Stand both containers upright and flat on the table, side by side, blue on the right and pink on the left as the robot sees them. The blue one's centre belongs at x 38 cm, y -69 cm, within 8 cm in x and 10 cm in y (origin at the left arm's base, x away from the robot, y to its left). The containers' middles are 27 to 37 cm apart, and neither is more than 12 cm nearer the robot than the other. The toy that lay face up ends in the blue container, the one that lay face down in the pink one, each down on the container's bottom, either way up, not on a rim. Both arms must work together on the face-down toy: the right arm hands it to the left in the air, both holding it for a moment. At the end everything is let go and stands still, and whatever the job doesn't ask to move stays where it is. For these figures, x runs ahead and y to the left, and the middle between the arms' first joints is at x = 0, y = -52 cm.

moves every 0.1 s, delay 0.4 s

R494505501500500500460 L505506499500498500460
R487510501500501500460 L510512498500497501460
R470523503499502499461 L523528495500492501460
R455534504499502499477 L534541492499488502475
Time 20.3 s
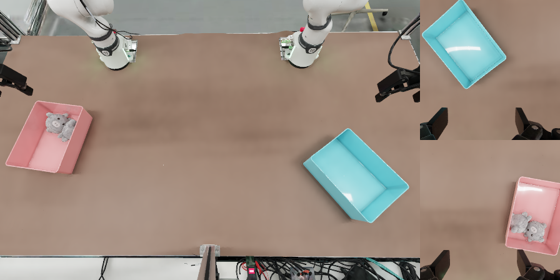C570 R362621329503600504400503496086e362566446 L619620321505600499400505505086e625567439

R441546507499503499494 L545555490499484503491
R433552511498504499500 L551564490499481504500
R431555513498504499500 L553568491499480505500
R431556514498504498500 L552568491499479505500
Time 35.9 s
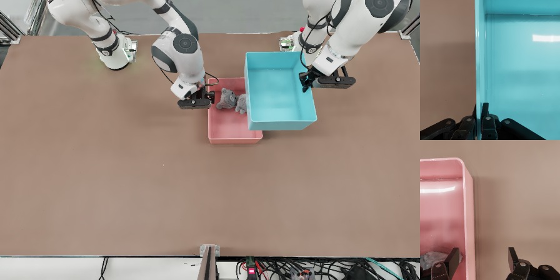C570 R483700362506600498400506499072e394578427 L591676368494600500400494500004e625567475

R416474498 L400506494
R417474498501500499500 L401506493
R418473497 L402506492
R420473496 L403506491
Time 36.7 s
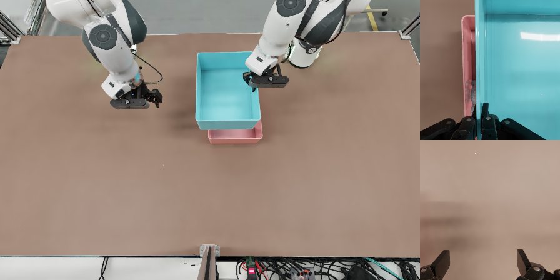C570 R428685355501600500400501500086e371566447 L539677369495600499400495500004e615566453

R425476492 L402506495
R428477491 L404508495
R444482492499498501500 L417517495
R459485494 L429526494
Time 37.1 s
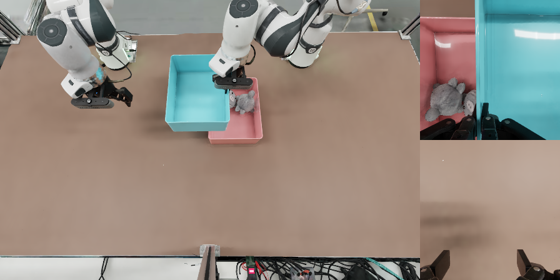C570 R402677352501600501400501500086e364565456 L511679368494600498400494500004e606571434

R480490495 L450542494
R493493496 L466554494
R499495496 L481560495
R500495496 L487561495
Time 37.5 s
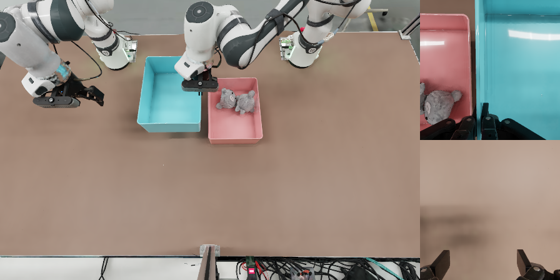C570 R380671350500600501400500501086e360565461 L484683368494600499400494500004e593583419

R501495496 L491552496
R501496496 L492544498
R501497497 L493529499
R500498498 L493519500
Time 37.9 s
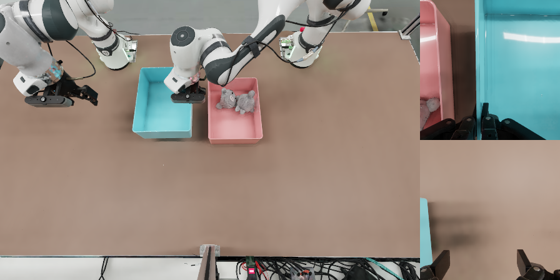C570 R376670350500600501400500501086e360565462 L475700367496600501400496500004e583595412

L493508500498500502497
L493502500498500502497
L494499500
L494498500
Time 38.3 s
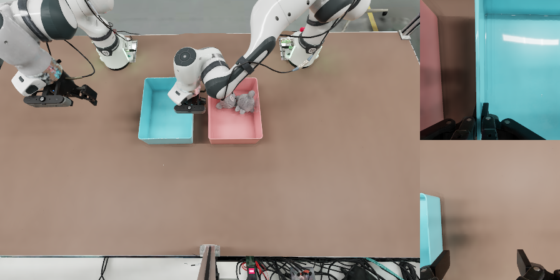C570 R376669349500600500400500499086e360565462 L475716366496600502400496499004e580602408

L494498500
L494498500
L495498500498500502535
L496499501499500501535
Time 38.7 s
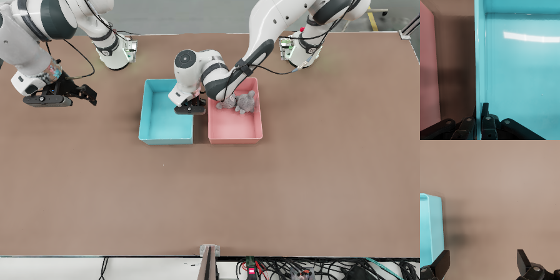C570 R376669349500600500400500499086e360565462 L475718367495600501400496499004e579603408

L498499501500500501535
L502500502500500500524
L503501502500500499511
L504502502
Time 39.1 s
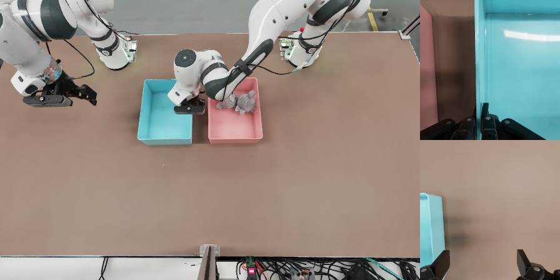C570 R376669349500600500400500499086e360565462 L473718366494600500400494499009e579603408

L504502502
L504502503
L504502503
L504501503
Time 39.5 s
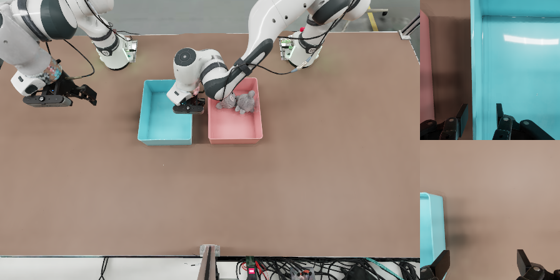C570 R376669349500600500400500499086e360565462 L472717366493600499400493499038e579603408

L503501502
L502499501
L502499500
L502498500
L502498500
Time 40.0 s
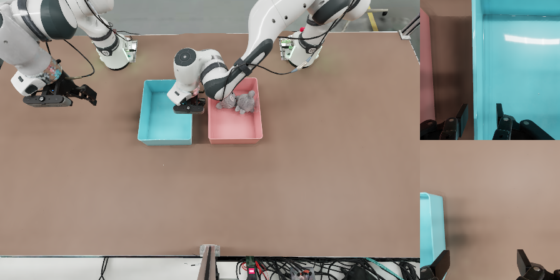C570 R376669349500600500400500499086e360565462 L473718366494600499400494499038e579603408

L501498500
L501498500
hold
hold
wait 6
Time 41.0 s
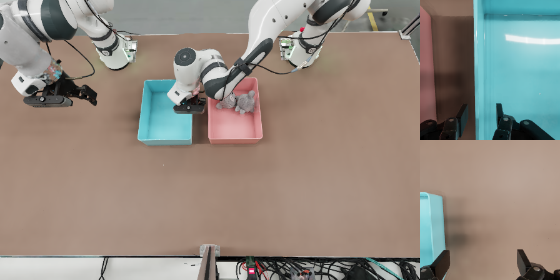C570 R376669349500600500400500499086e360565462 L473718366494600499400494499038e579603408

L501494501
L501486501
R509501502500502499478 L506470500
R516502504500504499478 L510456499501500502500
R537504509500509499479 L528450497501500505540
R554506514500514498495 L545450496502500508540
R573509519500518498500 L567459494502501511540
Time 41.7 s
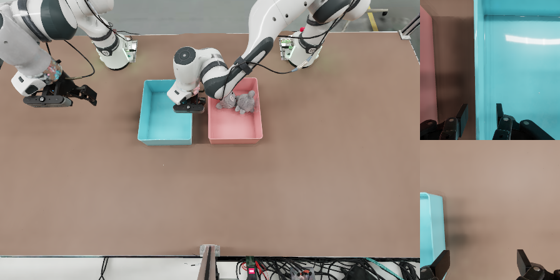C570 R376669349500600500400500499086e360565462 L473716366494600499400494499038e580601409

R582511523500520497500 L581467492501502514536
R586513524500521497500 L591474491500502516523
R586514524500522497500 L595476491499502516510
R585514523500523497500 L595476490498501516500
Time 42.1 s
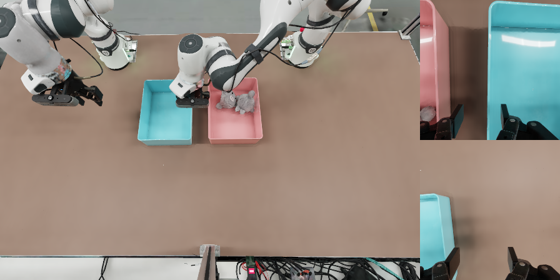C570 R386669350500600501400500506064e362565462 L479702364490600499401490498057e588592412

R585513522500523497500 L593474489496500515500
R586511520501523496500 L591472486494500515500
R587510519501523496500 L589469484493500515500
R588510518501523496500 L587467483493500514500
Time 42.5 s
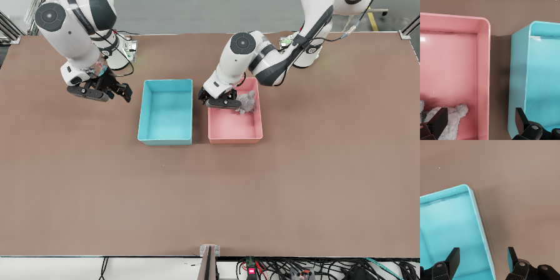C570 R412672358502600501403502526064e365565461 L503694361475597503403475498086e606577421

R588511518501524496500 L585465483494500514500
R589511518501523496500 L583462482495500515500
R588511517501523497500 L580461481495500517500
R587511515501523497500 L579461481495500518500
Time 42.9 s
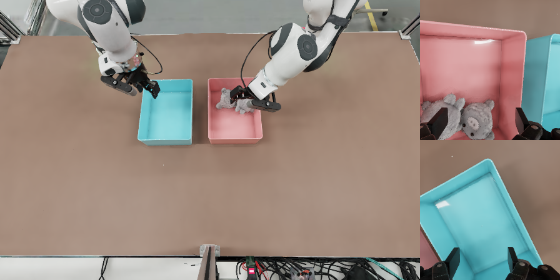C570 R438675365505600500411505546064e370565457 L531689358459591504409459497086e614568439

R587512514500523498500 L578462480495501519500
R588512513500522498500 L572464480495501519500
R589513514500522498500 L567465479494500518500
R590512514500522498500 L550470479494500515500
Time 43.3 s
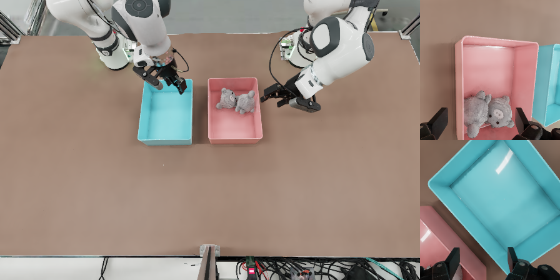C570 R465678373509600500425507565064e377567448 L559681355448585503415448496086e616566453

R591513514500522498500 L535473479494501512500
R591512514500522498500 L516478481494501508500
R590513514500522499500 L505483482495502506500
R587515512500522500500 L499487483495502504500
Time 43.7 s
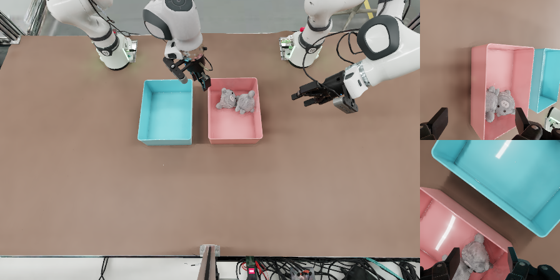C570 R491681379511599498441508580064e387572437 L583675353436577502423436495086e620565455

R585517511499521500500 L499488483495502504500
R573523507498518500500 L499489482495502504500
R562528503498515501500 L499489482495502504500
R542528498497510501500 L499491484496501504500
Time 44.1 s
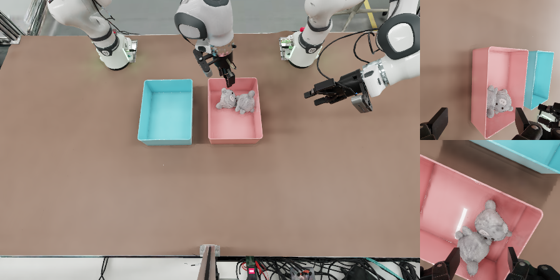C570 R517684386514599498460508591064e401581428 L590671352432573501427432495086e622565455

R528525494497507501500e531530506 L500495488497500503500
R515514493497504501500e519517508 L499498493
R508504495497503501500 L499500497
R506496500
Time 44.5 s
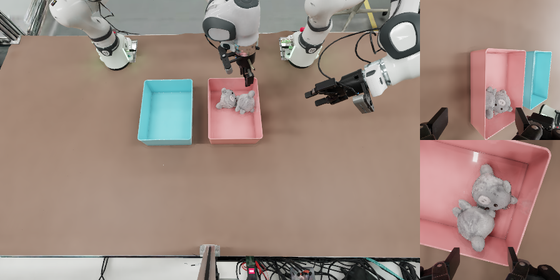C570 R538691391515599497476507597064e416594425 L590669350431572500428431498086e622565455

R504493502
R502494503
R501496503
R500497504
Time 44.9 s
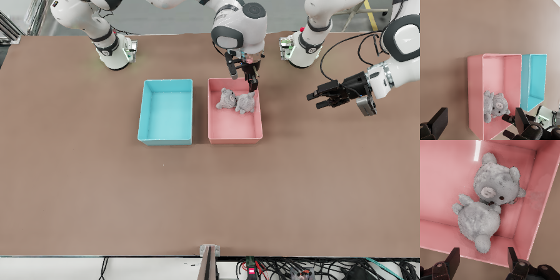C570 R543697388514599495479508597064e422601425 L590669347429571499429429499086e623565453

R500497503
R499498502
R498498500
R498499499
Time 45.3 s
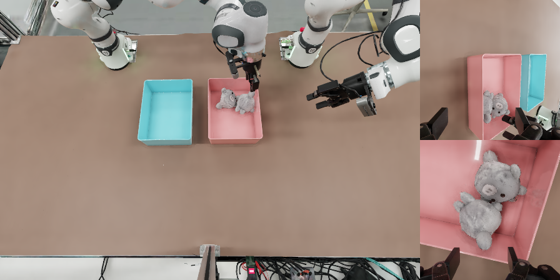C570 R543696388514599494480509598064e422601426 L590669347429570499430429499086e623565452

R498499499
R498499500
R498499500
hold
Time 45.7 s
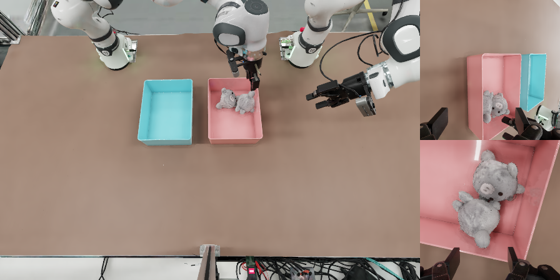C570 R544696389514599494480509598064e423601427 L590669347429570499430429500086e623565452

hold
hold
hold
L500502502
L500502502
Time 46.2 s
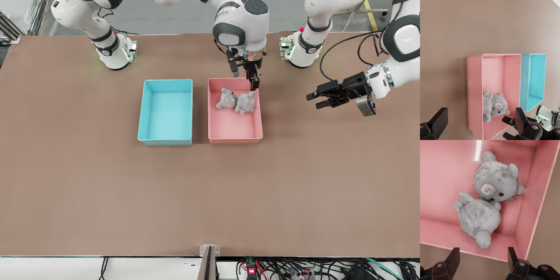C570 R544696389514599494481509598064e423601427 L590668347429570499430429500086e623565453

L500502501
hold
hold
hold
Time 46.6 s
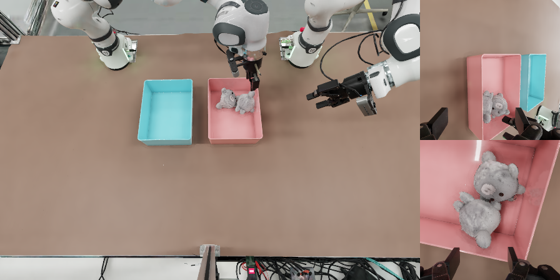C570 R544696389514599494481509598064e423601427 L590668348429571499429429500086e623565453

hold
hold
hold
hold
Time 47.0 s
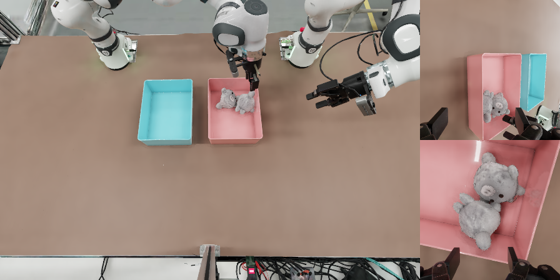C570 R543696389513599494481509598064e423601427 L590669348429571499429429500086e623565453

R503504501
R503508501499500499500
R505518501
R508527501498501499500
R509533499498502499500e514515508
R512537497498502499500e518519509
R513537496497501499500
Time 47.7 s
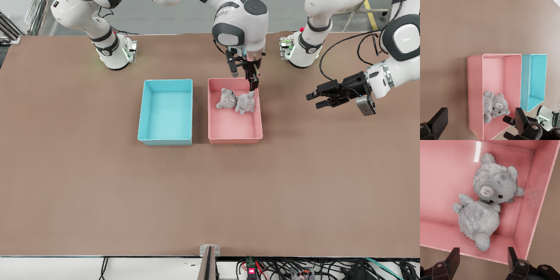C570 R543697389513599494480509598064e423601427 L590669348429571499429429499086e623565453

R514534497
R514530496
R513527494
R513522493e515520507
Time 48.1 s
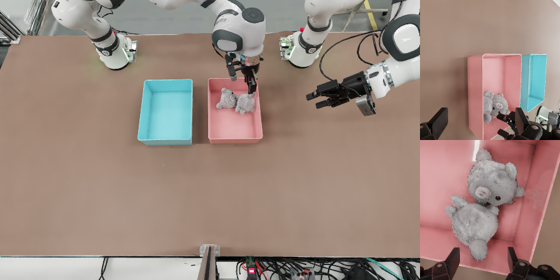C570 R543704389513599494483509598064e424603428 L590669348429571499429429499086e623565453

R514517494e515518509
R514512496
R513510498
R513508498
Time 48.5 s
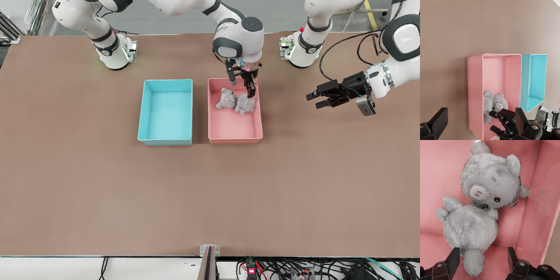C570 R543712389513599493483509598064e427606429 L590669348429571499429429499086e623565453

R512508497
R512507496
R512507496
R511507497499498499460
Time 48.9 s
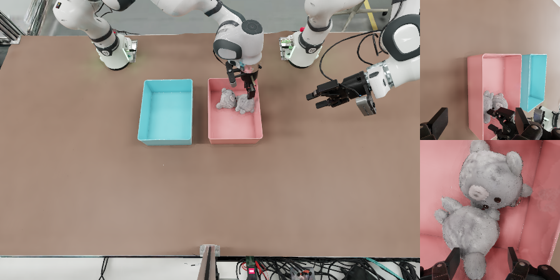C570 R544714389513599493484510598064e428607430 L590669348429571499429429499086e623565453

R509505498499499499460
R506503499500499499460
R502503501500500500460
R501503503501500500468
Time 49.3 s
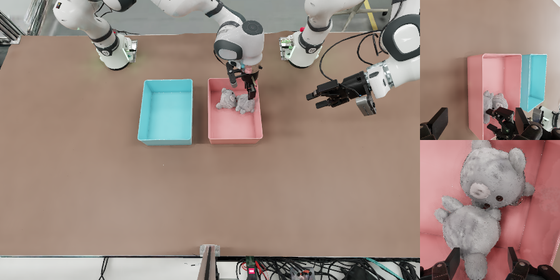C570 R545715389513599492483510598064e429608431 L590669348429571499429429499086e623565453

R500503499500500500475
R500503499500500500476
R500503498500500500476
R500503498500500500477
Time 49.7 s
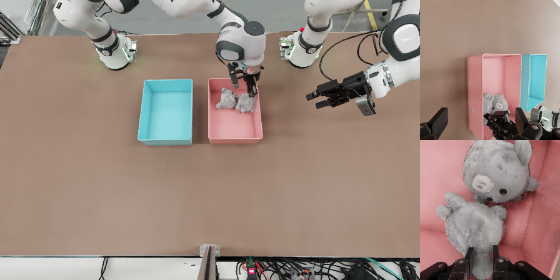C570 R547715388514599492482511598025e430610431 L590669348429571499429429499086e623565453

R500503498
R500503498
R500503498
R500503498
R500503498
R500503498
R500502498
R500502498
R499502498
R499502498
R499502498
R499502498
R499502498
R499502498
R499502498
R499502498
R499502498
R498497497
R498491496
R495476494
R493462491
R489444489
R485429489500501500479e481464509
R480422490500499500479e476458511 L495500500500501502500
R475422492500497500479 L491500500500501503500
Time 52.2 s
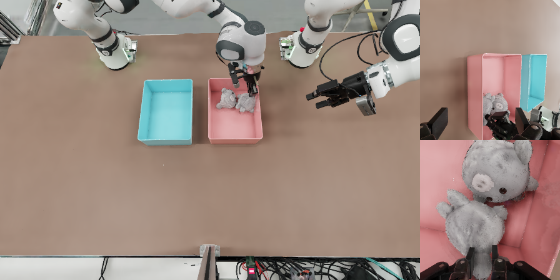C570 R547715388514599492482511598022e430610431 L590669348429571499429429499086e623565453

R469434491498491498490 L479501500501502506500
R463447489496485496490 L469502501501503509500
R455463485493477493490 L459504501501504512500
R449472482492472490490 L453507501502505515500
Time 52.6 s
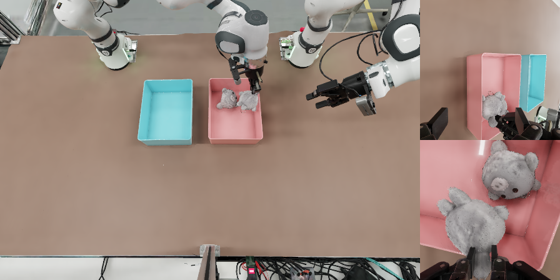C570 R547699383517598491481512597021e427604432 L589668348429570499430429499086e623565453

R445478483491468488490 L450509499501506516500
R442479486490466488490 L449510498501507517500
R442478489489465487490 L449509497501507518500
R443477491489464487490 L449508496501507518500
